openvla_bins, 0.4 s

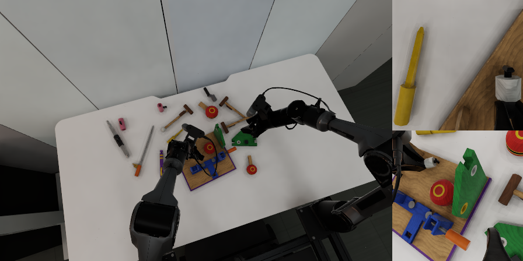R 196 -19 811, -57 17 81, 54 -66 52, 46. L -25 81 897, 13 8 99, 88 46 -15, 8. Camera 916, 0 -31 -95

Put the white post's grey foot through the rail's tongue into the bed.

127 128 127 127 128 129 116 117 108 99 158 123 139 0
